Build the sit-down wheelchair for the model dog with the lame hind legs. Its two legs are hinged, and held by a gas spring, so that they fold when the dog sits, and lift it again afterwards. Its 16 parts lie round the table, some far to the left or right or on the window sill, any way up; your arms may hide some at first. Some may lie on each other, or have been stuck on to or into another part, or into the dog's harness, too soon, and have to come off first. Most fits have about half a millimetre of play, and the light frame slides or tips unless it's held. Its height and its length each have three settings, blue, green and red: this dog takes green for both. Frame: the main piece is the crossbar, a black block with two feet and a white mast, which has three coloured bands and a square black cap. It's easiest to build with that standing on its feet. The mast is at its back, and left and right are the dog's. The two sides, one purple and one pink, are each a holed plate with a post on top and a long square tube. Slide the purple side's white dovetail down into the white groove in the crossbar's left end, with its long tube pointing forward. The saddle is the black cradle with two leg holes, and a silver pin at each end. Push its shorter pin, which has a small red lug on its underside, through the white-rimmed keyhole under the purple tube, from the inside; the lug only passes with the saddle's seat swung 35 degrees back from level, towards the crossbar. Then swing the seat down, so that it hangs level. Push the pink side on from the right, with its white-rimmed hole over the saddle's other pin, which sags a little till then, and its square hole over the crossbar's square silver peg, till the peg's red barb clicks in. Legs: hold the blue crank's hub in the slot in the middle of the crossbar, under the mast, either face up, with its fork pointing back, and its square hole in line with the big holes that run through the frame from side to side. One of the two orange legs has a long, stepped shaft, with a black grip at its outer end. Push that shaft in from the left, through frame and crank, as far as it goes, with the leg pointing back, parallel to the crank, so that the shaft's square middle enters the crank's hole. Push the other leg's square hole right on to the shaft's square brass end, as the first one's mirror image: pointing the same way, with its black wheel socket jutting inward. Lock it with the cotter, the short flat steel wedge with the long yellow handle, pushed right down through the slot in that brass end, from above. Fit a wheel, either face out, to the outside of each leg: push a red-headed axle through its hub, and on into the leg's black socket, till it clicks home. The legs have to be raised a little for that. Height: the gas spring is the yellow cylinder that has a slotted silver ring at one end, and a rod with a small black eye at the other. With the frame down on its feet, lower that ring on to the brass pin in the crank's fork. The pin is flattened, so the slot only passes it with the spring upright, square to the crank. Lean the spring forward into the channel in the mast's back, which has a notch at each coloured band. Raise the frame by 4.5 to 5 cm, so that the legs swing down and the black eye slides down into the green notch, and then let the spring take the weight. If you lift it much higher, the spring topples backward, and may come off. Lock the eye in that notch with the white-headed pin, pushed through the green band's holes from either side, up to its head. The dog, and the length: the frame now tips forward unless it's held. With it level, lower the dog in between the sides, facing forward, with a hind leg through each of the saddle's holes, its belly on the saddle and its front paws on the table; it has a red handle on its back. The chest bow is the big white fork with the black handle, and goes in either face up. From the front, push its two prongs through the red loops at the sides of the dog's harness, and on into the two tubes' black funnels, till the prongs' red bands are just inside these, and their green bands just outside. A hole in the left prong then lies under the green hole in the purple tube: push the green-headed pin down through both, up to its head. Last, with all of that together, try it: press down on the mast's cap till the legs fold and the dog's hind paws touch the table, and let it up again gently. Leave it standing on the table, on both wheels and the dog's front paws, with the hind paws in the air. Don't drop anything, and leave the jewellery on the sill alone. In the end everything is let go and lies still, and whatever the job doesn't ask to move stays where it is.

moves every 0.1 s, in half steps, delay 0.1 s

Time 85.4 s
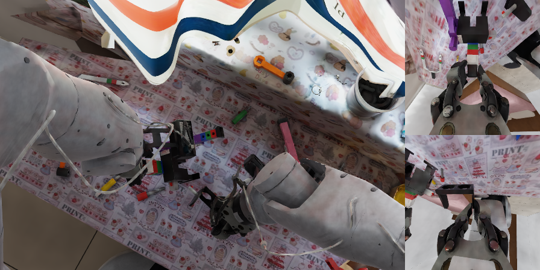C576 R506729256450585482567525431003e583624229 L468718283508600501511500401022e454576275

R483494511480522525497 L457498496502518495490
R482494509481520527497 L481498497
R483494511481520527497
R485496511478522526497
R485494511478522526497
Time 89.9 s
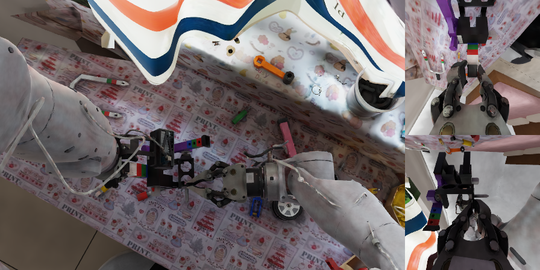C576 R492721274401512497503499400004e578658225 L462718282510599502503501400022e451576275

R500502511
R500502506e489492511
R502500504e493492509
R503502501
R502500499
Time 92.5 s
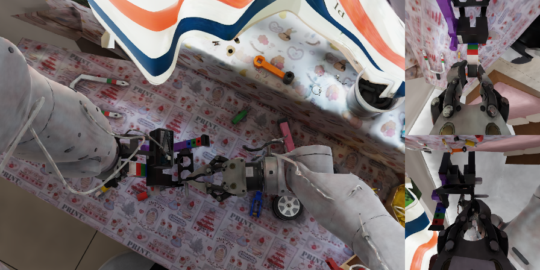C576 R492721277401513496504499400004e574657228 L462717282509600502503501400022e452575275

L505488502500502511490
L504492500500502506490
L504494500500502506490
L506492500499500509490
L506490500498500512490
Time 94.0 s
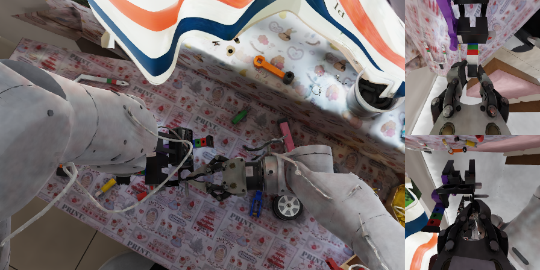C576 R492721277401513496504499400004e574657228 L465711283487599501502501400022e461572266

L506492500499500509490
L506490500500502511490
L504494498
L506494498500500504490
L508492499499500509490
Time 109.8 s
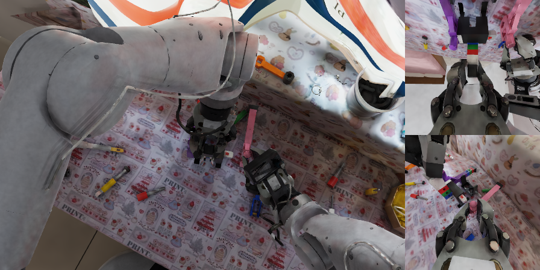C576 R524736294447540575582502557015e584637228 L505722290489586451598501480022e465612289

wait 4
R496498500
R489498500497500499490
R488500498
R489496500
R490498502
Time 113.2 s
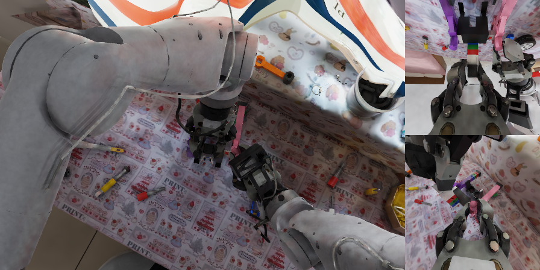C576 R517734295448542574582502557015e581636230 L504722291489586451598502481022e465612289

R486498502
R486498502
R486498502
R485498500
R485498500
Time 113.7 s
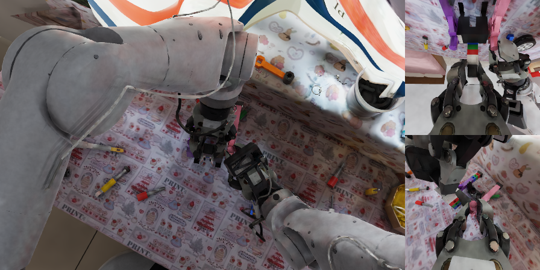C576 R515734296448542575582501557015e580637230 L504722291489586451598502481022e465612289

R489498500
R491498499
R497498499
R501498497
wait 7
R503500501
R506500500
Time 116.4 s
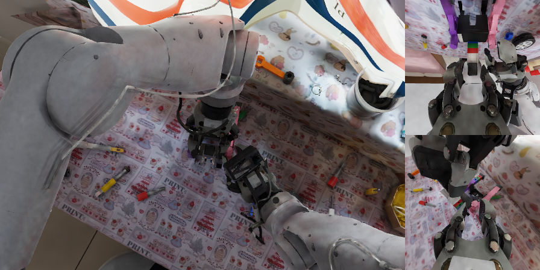C576 R515731293447540575582502558027e581635230 L505720291489586450598501481036e464611289

R528488469497490488500 L493460514510488504500
R518496482497482482500 L479470491516480507500
R509502490497474477500 L472478479521474509500
R506504498498470475500 L467478468519474509500
R506504500499470472500 L469480467521474509500
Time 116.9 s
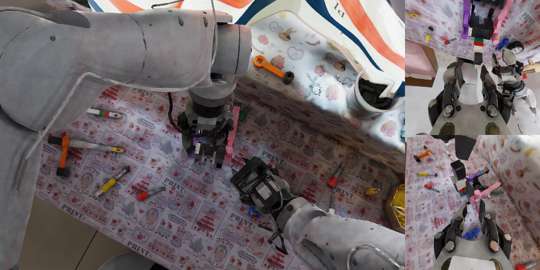C576 R519730287440551562569492572027e580624230 L501712291492593463600509501036e458597287

R506504498499472472500 L468480465522472511500
R504504498497472473500 L468480465522472511500
R506504498497470473500 L468484470521474509500e508436458
R506504500500470474500 L463488472521474509500e520436449
R506504500500470474500 L453502487525472507500
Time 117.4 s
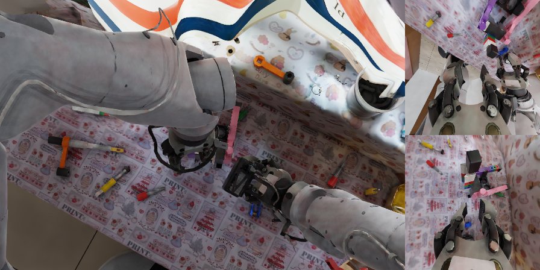C576 R520731285439566545543480588027e571615234 L494709284493598480594513530036e453584282

R504504498497470473500 L452514494522472502500
R504504500497470473500 L443530504518472497500
R504504500500470474500 L440540512517472493500
R505502502502484484500 L457526505509482496500
R503502501501486487500e504496498 L453524502503484497505
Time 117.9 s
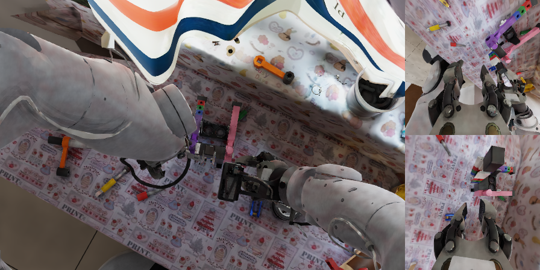C576 R520732284444577530518476596027e562609236 L484715285499600496586503551036e451580279

R506506498497480482500e504496498 L446530511502478490505
R502500504498484486500 L438530508500478494500e441522529
R502500506501484487500 L438526508495480493500e433524526
R500502500500482485500 L437526511494480490500
R503502501499482483500e500498500 L429528512494478492500
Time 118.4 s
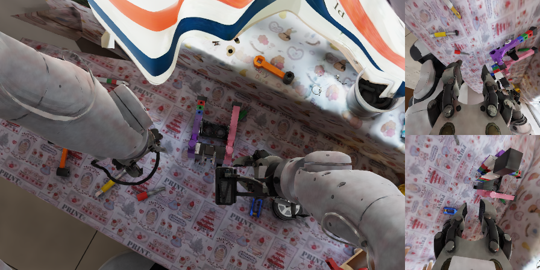C576 R521733283451585520499477597027e560608236 L471721289508600498576496565041e439584284

R503502501500488489500e520504496 L454518504496486495500
R498498505501490493500 L455518506493486494500e447518507
R501504497499486487500 L444520512494482490500e431522505
R499504498500482485500 L427526517492476490500
R501502502500488489500e513506499 L452518509495484493500
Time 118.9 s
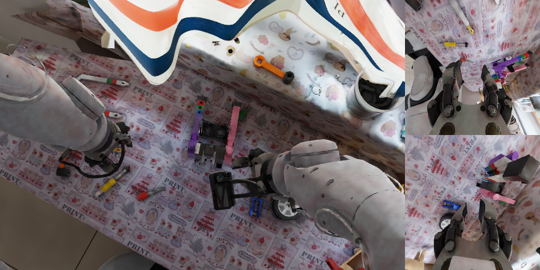C576 R521733282459590513482479596027e559607236 L457727292516599494565494576041e424589286

R503502501500488489500e521508498 L452518514495484493500
R498502501501486491500 L444520512494482490500
R497504499501482487500 L427526517494478492500
R498504501501488491500 L452518509495486493500
R501502502501486491500e515508500 L451518512495486493500e453524491
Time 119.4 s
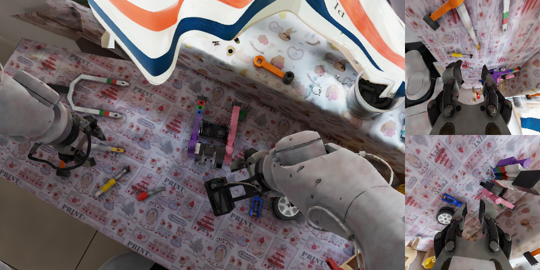C576 R522734281468595507466482592027e558608236 L443732296525597493551494586041e411595285

R504502498501482487500e517510499 L443522515494482490500e443530489
R496502500502484490500 L429526516494476490500
R496504500501488493500 L453518511495484493500
R499504498501488491500 L452518509495486493500
R501504497502482488500e509510501 L443520515494482492500
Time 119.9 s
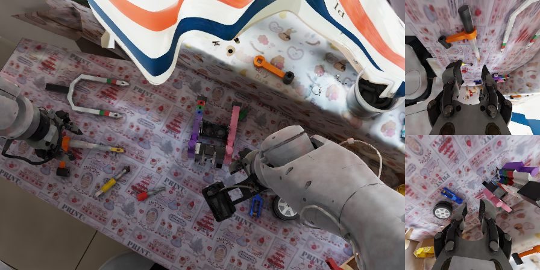C576 R522734281476597504453485587027e558608236 L431737299533594492538494592041e402601283

R501504497502480488500e513512501 L426528515492478492500
R496502500500490496500 L452518509495486493500
R497504499501488493505 L450518510495486493500
R499506498502482490505e503510503 L443522513494482490500
R500506496504480488500e509512501 L429528516492478492500
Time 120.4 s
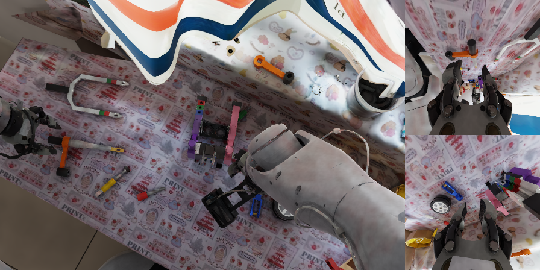C576 R524735280487599502437490577031e557610237 L416742303543590494522497598041e394609281

R497504497502488495500 L454518510495486493500
R497506493501482493500 L483508505499494498500e482516488
R501508493504472488500 Le488504492
R501508491507466484506e494506502
R503508492507466484506e503510501 L504498498
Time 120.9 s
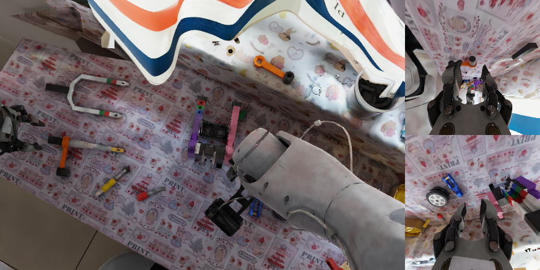C576 R524736280495600504423494563032e556610237 L410745305545589495515498599041e389614279

R497510488504466488506
R499510487505466487500 L503500497
R500508489507466484505e496506502 L502500495
R502508490507466484500e503510503 L502500495
R499512481507470491505 L500500496
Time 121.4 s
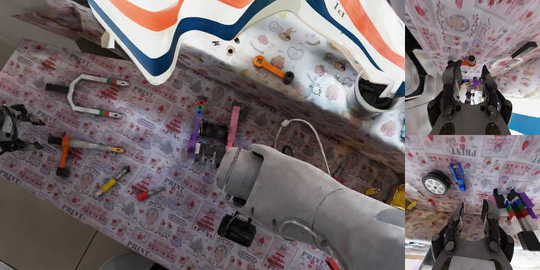C576 R526737278509599512405504532042e556611238 L410744305545589495515498599041e389614279

R503514471511472489500
R510520450517482493500e533512497
R512522439522490500500e556526494
R507522439512498504500
R504518446509500505500
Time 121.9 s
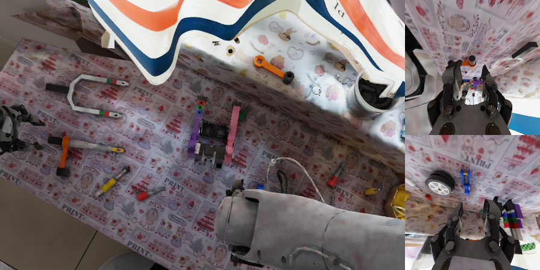C576 R528741269511595529402506519045e561614237 L410745305545589495515498599041e389614279

R507516458510502504500
R508516458508502503500
R505514465505502502500e528528495
R503512471505502502500e526528496
R501510476
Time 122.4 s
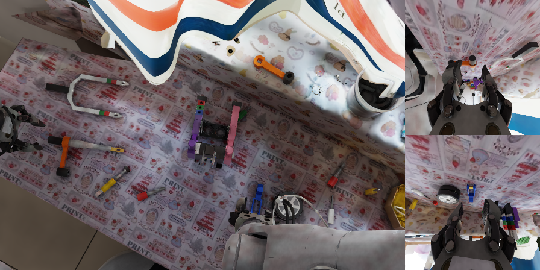C576 R530743262510592537402502520045e566618236 L410744304545589495515498599041e389614279

R500510478503500503500
R502508484
R503508481503502501500
R502506484
R501508482501502502500
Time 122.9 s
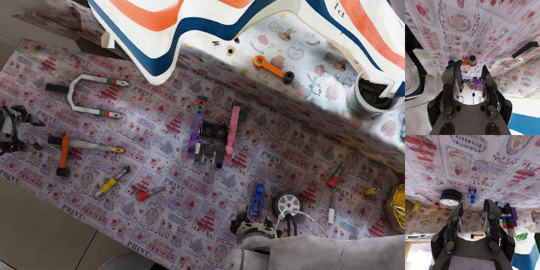C576 R530744259509591541402500520045e569621236 L410744304545589495515498599041e389614279

R502506488
R501506493
R500504496
R498502496
hold
R498502496
R498502496
R498502496
R498502496
R498504496
R499502498
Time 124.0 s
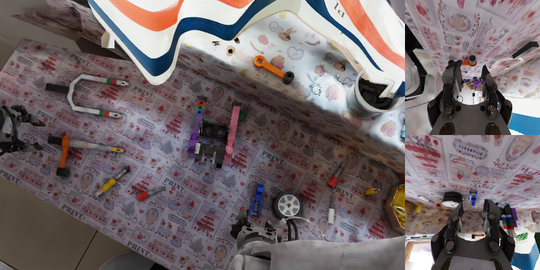C576 R530745257508591541402500521045e569622236 L410744304545589495515498599041e389614279

hold
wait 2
R501506502 L503504501
R502510504 L504510500
R502512504 L504512500
R500512504 L503512503
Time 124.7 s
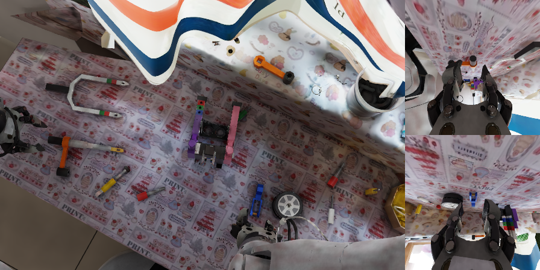C576 R530746258508591541402499521045e569623236 L411746304545589494516499599041e389616279

R500510504 L502510506
R502510504502500499500 L502510506
R502512504 L502510504
R500512504 L503512503
R500512504 L502512506
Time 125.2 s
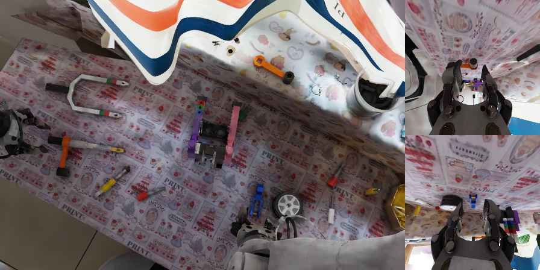C576 R531748259509590542402499521045e568625236 L412748304545589494516499599041e389618279

R500512504 L502510506
R502512504 L504510505
R502512504 L504512505
R501508502 L502508506
R499508503 L502508506
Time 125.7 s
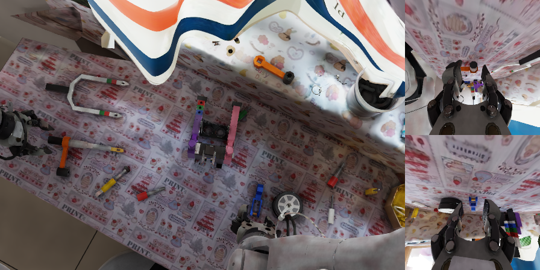C576 R531751260509590542402499521045e568627237 L413751303545589494515499599041e390620280

R500512504 L504510505
R502514504e506516498 L504510505
R501508502e507512497 L502506504
R501508502 L502508506
R500510506 L504510505
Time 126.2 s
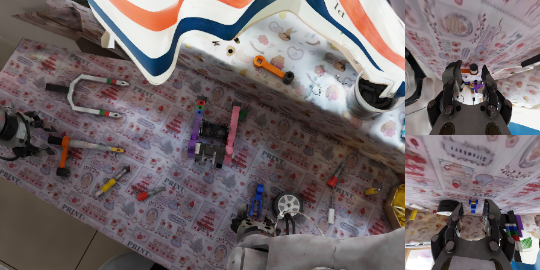C576 R531753261509590542402500521045e568629237 L414753303545589494515499599041e391621281

R500512506 L504512505
R501508502 L502508506
R500504500500500500460 L500502506503500501460
R500502500500500500460 L500500506503500501460
R500500500500500500469 L502500504500500500473
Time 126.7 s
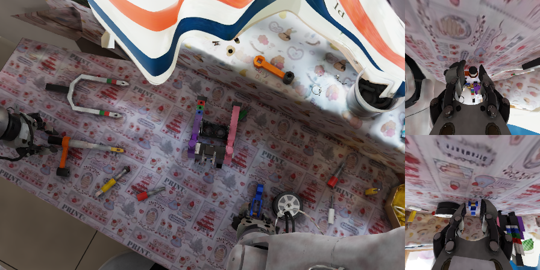C576 R531754262509590542402499521026e568630237 L415754304545589495515498599023e392623282

R500500500500500500481 L500500500500500500482
R500502500500500500481 L499500503500500500482
R500502500500500500481 L499500503500500500482
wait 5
R494482500 L503476501
R488464503502498499490 L506452500
R461472516506496500490 L529462501501500497490
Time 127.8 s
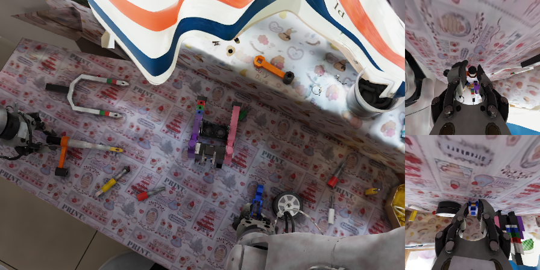C576 R530752262509590542402500521020e567630237 L415750303545589494516499599019e391620281

R441490524511496500490 L547480504500502496490
R452500515507498501490 L536492498
R451504512506498500490 L542498502500502496490e501504502
R441506520510496498490 L553504502500502496490e504510505
R443504515506496500490e479536502 L548502500
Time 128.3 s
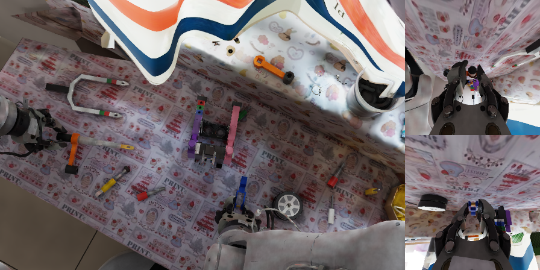C576 R520751266509587549402499519020e562633238 L423748305547588494517498599019e391617281

R445506514504498498490e479536502 L549504497498502496490
R439506519504500500490 L558506500498504496490
R453504511 L545502499
R460504508 L539504499498502496490
R462504512 L540506498
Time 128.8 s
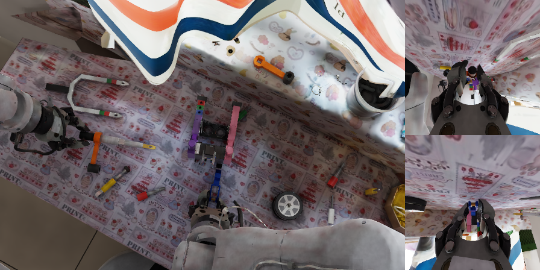C576 R507752270509585552402499518020e555640239 L435749305549587492518498598019e395619284

R455502512 L544504501501504497490
R473500507e495518498 L527502497
R489500500e507516497 L521502498e500508500
L522502500499500498490e500508500
L525500498
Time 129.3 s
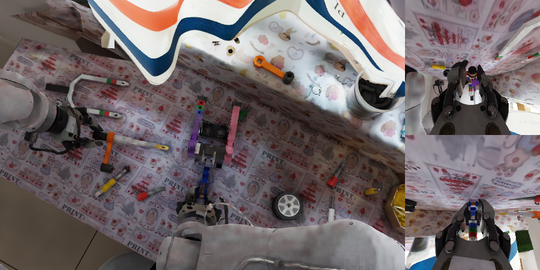C576 R501753271509585552402499518020e552643239 L443750306550586492520498598019e398621286

L518502497
L517500499
L514500498499502498490
L514500498
L513502499
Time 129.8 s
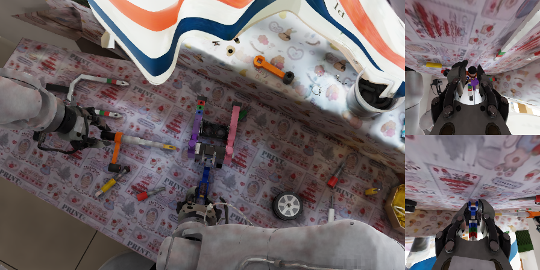C576 R501753272509585552402499518020e552643239 L447750306551586491520498598019e399621287

L512500502
L507500501
hold
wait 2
R501500502 L506500500
R502498506 L510500498
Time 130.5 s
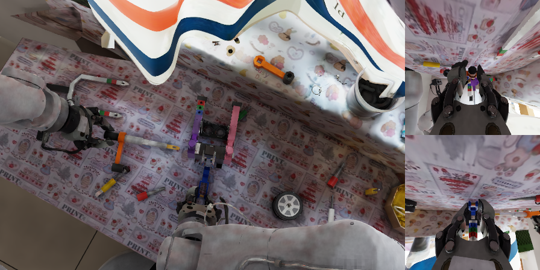C576 R501753272509585552402499518020e552643239 L449750306551586491520498598019e400622287

R502498506 L514500496
R504498509500498500490 L513500495
R504498509 L515500494
R506496510 L513500495
R506496510 L514500496
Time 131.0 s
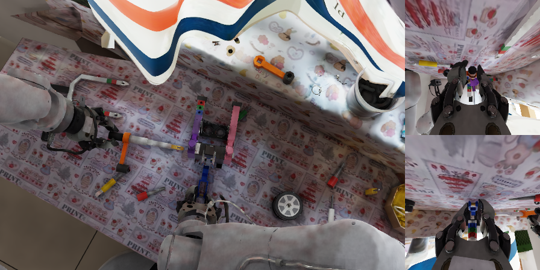C576 R501752272508586551401499516020e552643239 L452750305551585491520498598019e401622288

R506498510 L514500496
R505498511 L513500495499502498490
R503498507 L513500495
R504498505 L514500496501500497490
R503498503 L514498498
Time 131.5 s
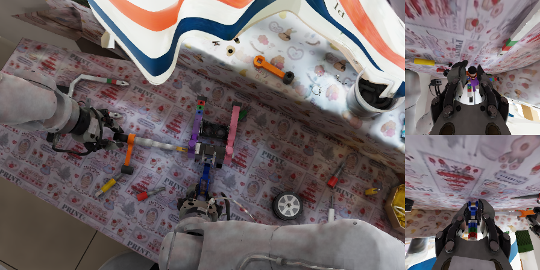C576 R502752273508585551401499517020e552642239 L455750305552585491521497598019e402622289

R502498504 L512500493502500499490
R502498504 L513500495
R502498504 L513498495502500499490
R502498504 L514498496
L515498494502500499490
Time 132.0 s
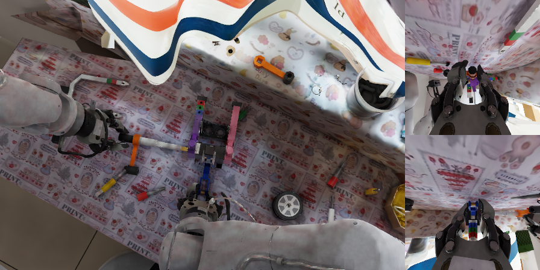C576 R502752274508585551401499517020e552642239 L457750304552585493520495598019e403622289

L516498496
L513500495502502499490
L514500496e495504498
L513500495502500499490e492504497
L513498495
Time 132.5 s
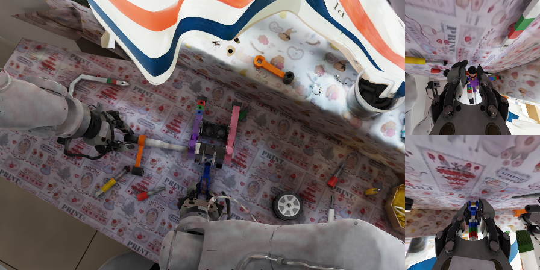C576 R502752274508585552401499517020e552642239 L460750304552585495521493598019e403623289

L512500493502500499490
L513500495
L508500494
L504498498
hold
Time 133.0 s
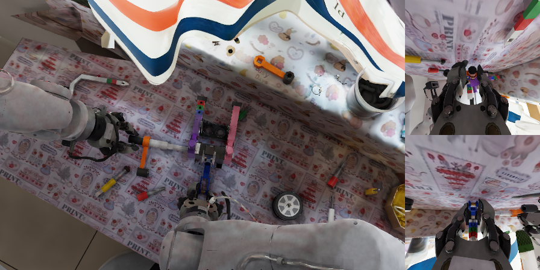C576 R502752274508585552401499517020e552642239 L463750304553585496521492597019e403623289

hold
R502500504
R502500510
R504498514
R504498514
R504498514
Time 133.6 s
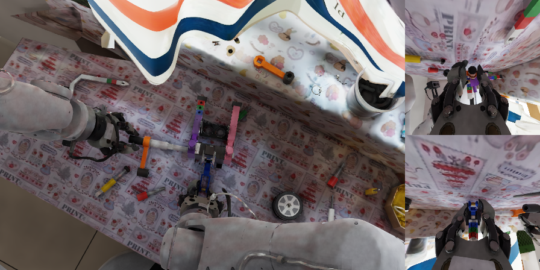C576 R502752276508585551401499517020e552641239 L463750303553585496521492597019e403623289

R504498514
R503498512
R503498512
R503496512
R503496512
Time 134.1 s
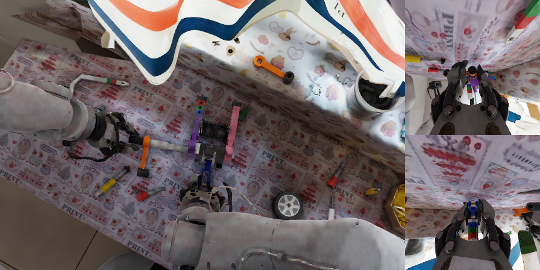C576 R503751279508585551401499517020e552640240 L463750303553585496521492597019e403623289

R501496513
R502496514
R501496513
R501498508
hold
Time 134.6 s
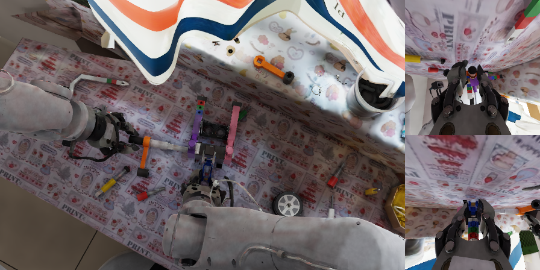C576 R503751281508585551401499517020e552639240 L463750303553585496521492597019e403623289

hold
hold
L506500498504500498490
L510500498
L509500496504500498490
L512500497
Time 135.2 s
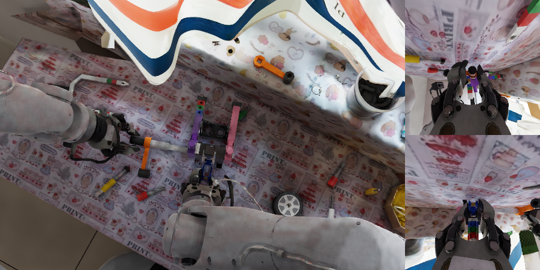C576 R503751282508585552401499517020e552639240 L464750303553585498520489597019e403623289

L516500496504500498490
L514500498
L514498496502500499490
L514500498504500500490
L516500498
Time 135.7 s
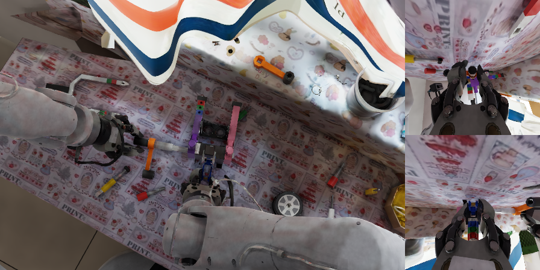C576 R503751282508585552401499517020e552639240 L466750303553585500520487597019e404623289

L516498496504502498490
L514498498
L516500498504500498490
L516500498
L515500494
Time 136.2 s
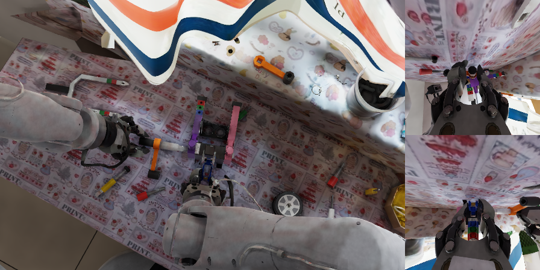C576 R503751282508585552401499517020e552639240 L469750302554584503520484597019e405624290

L516500496502502499490
L517500495
L516500496
L514500496
L514500496e497506499
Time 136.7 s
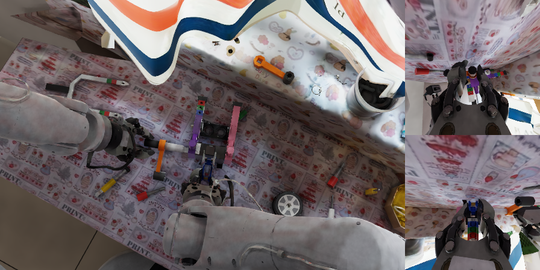C576 R503751282508585552401499517020e552639240 L472750302554584504520483596019e406624290

L514500496e497508499
L513500495
L500500500
L500500500500500500490
hold
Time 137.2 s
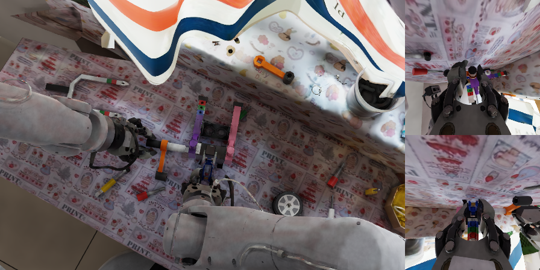C576 R504751282508585552401499517020e552639240 L473750302553584504520483596019e406625290

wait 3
L502498499
L504496498
L507498497
L510498498
L514498496
